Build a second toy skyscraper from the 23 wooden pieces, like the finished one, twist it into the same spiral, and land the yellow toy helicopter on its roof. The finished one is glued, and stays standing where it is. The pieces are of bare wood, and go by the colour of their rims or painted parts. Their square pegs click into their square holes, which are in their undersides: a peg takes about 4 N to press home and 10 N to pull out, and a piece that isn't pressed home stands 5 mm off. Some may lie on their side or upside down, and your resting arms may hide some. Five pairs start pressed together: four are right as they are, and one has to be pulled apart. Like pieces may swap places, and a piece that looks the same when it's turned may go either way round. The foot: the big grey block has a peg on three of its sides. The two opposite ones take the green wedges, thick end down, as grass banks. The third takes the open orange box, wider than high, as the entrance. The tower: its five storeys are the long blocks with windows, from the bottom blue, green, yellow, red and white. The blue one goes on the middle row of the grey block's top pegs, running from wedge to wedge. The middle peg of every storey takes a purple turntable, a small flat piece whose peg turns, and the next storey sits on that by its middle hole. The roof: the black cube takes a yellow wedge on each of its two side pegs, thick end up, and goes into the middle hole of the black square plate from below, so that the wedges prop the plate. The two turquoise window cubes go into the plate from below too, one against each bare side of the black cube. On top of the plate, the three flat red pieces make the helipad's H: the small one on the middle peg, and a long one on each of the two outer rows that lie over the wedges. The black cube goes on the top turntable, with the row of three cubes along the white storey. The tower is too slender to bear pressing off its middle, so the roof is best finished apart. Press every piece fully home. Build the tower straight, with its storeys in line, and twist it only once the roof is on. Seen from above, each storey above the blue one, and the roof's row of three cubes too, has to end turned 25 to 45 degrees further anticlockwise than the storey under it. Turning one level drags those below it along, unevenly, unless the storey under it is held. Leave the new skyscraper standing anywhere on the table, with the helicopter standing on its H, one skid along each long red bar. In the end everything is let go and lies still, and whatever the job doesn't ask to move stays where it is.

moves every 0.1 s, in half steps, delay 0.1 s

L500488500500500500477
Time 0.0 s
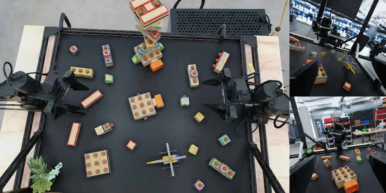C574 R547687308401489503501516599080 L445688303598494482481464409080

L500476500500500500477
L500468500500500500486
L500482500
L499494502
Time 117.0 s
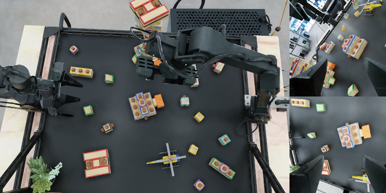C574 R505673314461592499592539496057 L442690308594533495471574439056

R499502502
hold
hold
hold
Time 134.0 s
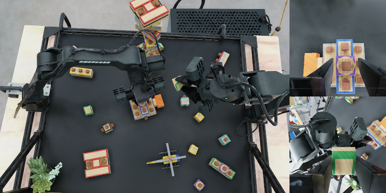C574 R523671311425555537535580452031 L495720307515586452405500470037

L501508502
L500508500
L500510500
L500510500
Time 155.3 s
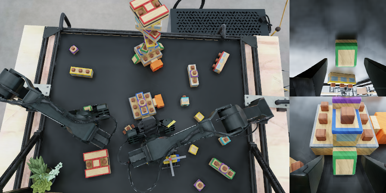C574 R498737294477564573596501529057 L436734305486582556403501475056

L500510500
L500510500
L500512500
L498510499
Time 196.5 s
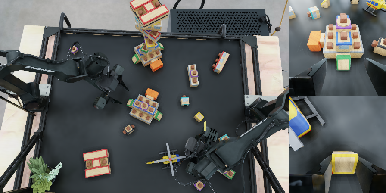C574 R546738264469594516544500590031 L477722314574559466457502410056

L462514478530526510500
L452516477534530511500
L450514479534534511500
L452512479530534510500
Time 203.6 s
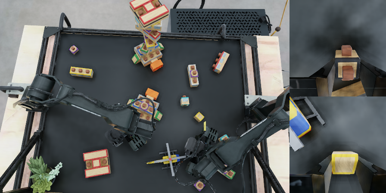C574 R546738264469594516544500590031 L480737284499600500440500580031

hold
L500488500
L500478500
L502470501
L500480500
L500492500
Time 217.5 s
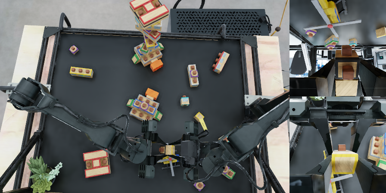C574 R518701261418557504506501600031 L517708261581559495506500600031

R493508502 L501500504
R496506501
R498502501 L502496501
L504494501
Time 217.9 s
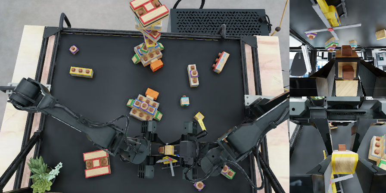C574 R518702261418557504506501600031 L517709261580560495506500600031

R504494501 L504494501
R508486500 L504492501
R506488500 L504490501
R501496502
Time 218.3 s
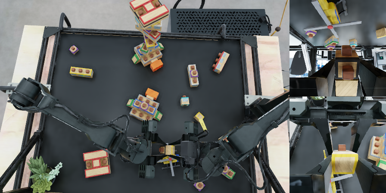C574 R518701261418557504506501600031 L518708261581559495506500600031

hold
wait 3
R500500500500500500527
R500498500498498499527
R500498500500500500523
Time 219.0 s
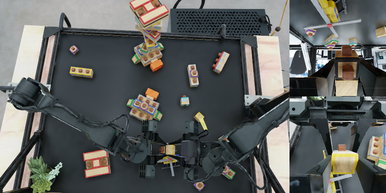C574 R518701261418557505506501600043 L518707261581558495505500600031

R501500498500500500505
hold
hold
hold
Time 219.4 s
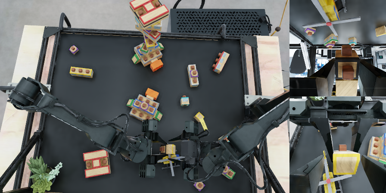C574 R518701261418557505506501600056 L518707262581558496505500600031

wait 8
R506488500
R512478501
R515476500
R513472499
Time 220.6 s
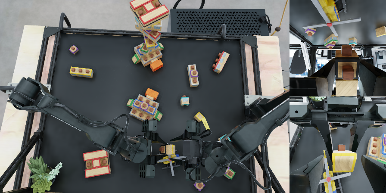C574 R520698261418557504506501600056 L518707262581558495505500600031

R513472497
R515472500
R514472502
R508484500
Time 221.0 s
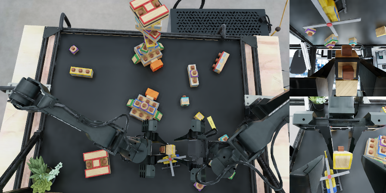C574 R523693261418557505506501600056 L518707262581558495505500600031

R509484498
R511478499
R514472502
R515472500
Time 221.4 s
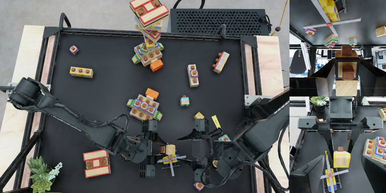C574 R525689261418557505506501600056 L518707262581558495505500600031

R515472500
R515472498
R513472499
R508482500
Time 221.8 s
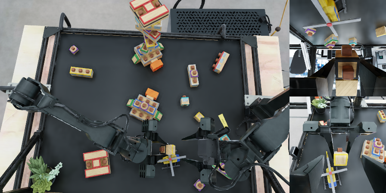C574 R527684261418557505506501600056 L518707262581558495505500600031

R502492501
hold
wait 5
R499502502501498498500
R499512512506498493500
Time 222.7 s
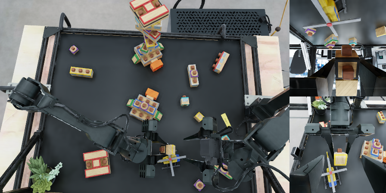C574 R528682261418557504506501600056 L518707262581558495505500600031

R498528522513494489500
R498540532519490484500
R500554541522486479500
R501560550523484477500
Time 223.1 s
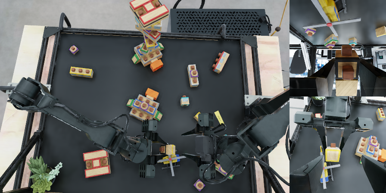C574 R528688266423563506501492600056 L518707262581558495505500600031

R508570558524480473500
R514576564525476469500
R520576565521474466500
R528578565517474465500
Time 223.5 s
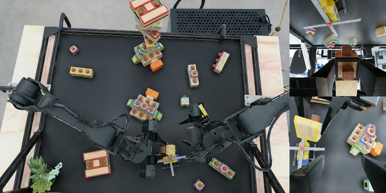C574 R530701278436577507484478596056 L518707262581558495505500600031

R538576560513472466500
R543574557508470469500
R549568550501468471500
R551564542496470474500
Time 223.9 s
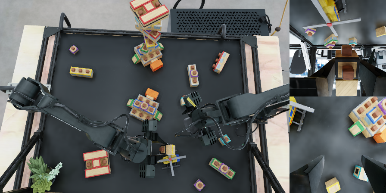C574 R538716290455589502460478589056 L518707262581558495505500600031

R553556534493472478500
R551546528490472481500
R548540521489474485500
R542534513488478491500
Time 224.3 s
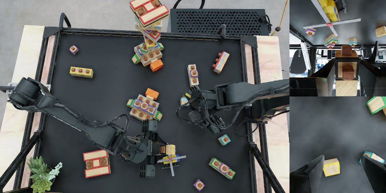C574 R548726297470595489441491580056 L518707262581558495505500600031

R537528508489482495500
R530520506490488497500
R522514504492490498500
R512508501494494498500
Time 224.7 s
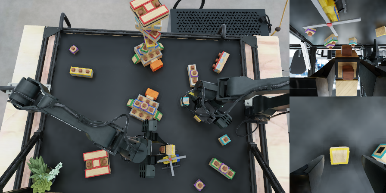C574 R555731299475594478433499574056 L518707262581558495505500600031

R504502499
hold
hold
hold
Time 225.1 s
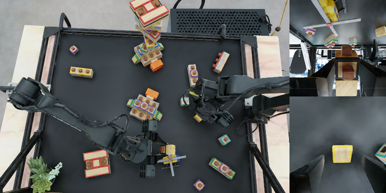C574 R556731299476594476431501573056 L518707262581558495505500600031

hold
R501506498
R497510497
R499510498
R498508499
R499508498
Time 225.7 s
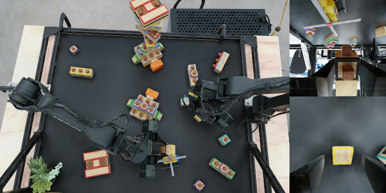C574 R555733298476594475431501573056 L518707262581558495505500600031

R496510499
R496510499
R496510499
R499510498
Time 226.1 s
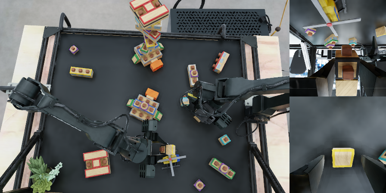C574 R555735298476594475431501573056 L518707262581558495505500600031

R499510498
R499510498
R499510498
R496510499
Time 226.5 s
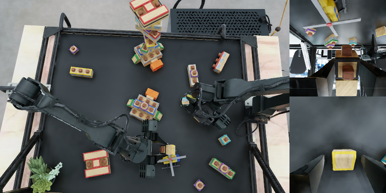C574 R554737297476594475431501573056 L518707262581558495505500600031

R496510499
R499508498
R501504498
hold
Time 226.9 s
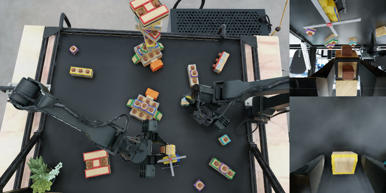C574 R554738297476594475431501573056 L518707262581558495505500600031

hold
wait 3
R500500500502500501460
R500500500502500501460
R500500500500498500460
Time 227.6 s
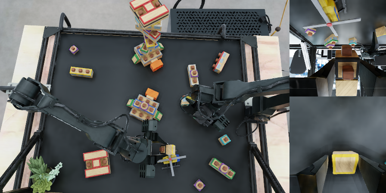C574 R554738297476594476431501572038 L518707262581558495505500600031

R498498499500500500470
R498500499500500500470
R500500500500500500470
hold
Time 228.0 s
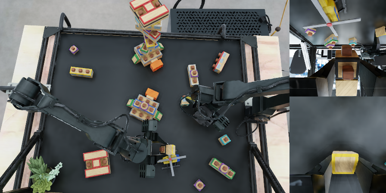C574 R554738297476594476431501573031 L518707262581558495505500600031

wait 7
L498500499
L497502503498498501490
L497500510492494500490
L498498516487492501490
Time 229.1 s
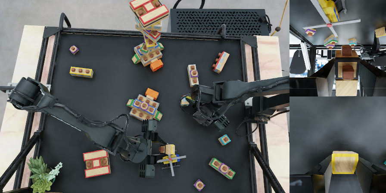C574 R554738297476594476431501573031 L517707262581558496504501600031

L497496520483488502490
L496494524479486503490
L493496527475484502490
L491496533473482501490
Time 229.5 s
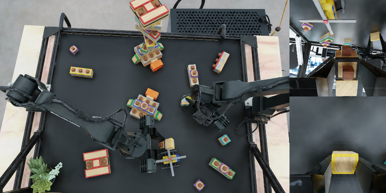C574 R554738297476594476431501573031 L517706266581558496495514599031

L490496537468478502490
L488494536464476503490
L487494540462474504490
L485496542460474504490
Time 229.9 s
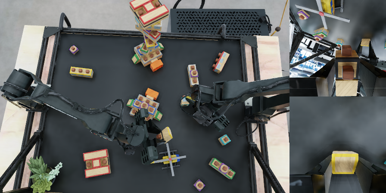C574 R554738297476594476431501573031 L515705273581559496479535591031

L483496543458472503490
L482496545456470503490
L480496546454468502490
L478494546452468502490
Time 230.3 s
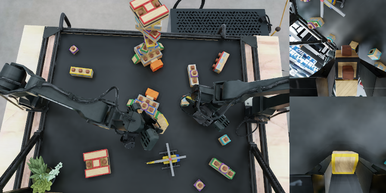C574 R554738297476594476431501573031 L511704282580559496461559571031

L476496545451466504490
L475498547451466504490
L472498544450466503490
L470502544448464503490
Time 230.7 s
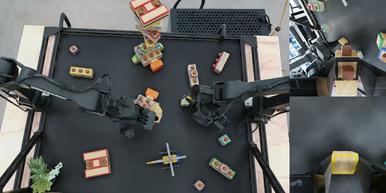C574 R554738297476594476431501573031 L506703291580560496446576536031

L470498544448462503490
L469500541448464503490
L467504541448464503490
L465504538448464503490
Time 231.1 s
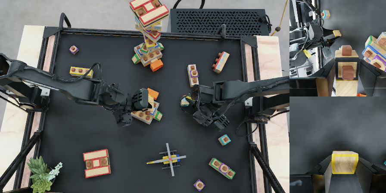C574 R554738297476594476431501573031 L500703300580560496440580492031

L466504535450464501490
L465504532450466501490
L465506532450466501490
L466504528450468501490
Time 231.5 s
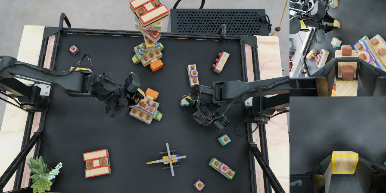C574 R554738297476594476431501573031 L493704307581559496447569451031

L466506526452468502490
L467506524454470502490
L469508523458470502490
L470508521458472502490
